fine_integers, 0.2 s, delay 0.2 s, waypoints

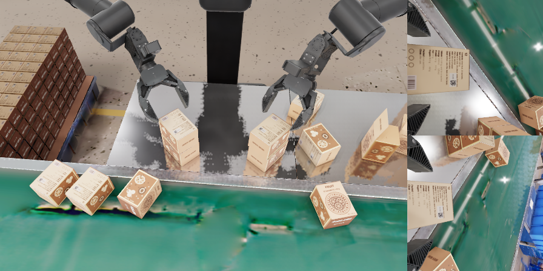R 419 -126 160, 64 52 -56, 63 -78 -1, 95. L 401 180 145, 43 -38 -82, -64 -77 1, 95. Camera 1001 39 859, -60 -7 -80, -10 99 -2
41861,-12561,15954,-23821,-8423,-12571,9520,40056,18010,14523,26359,-9540,8269,9534

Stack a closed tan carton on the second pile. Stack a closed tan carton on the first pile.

44621,-16634,18195,-25207,-6263,-13320,10000,36512,20592,15347,26360,-9622,8325,10032
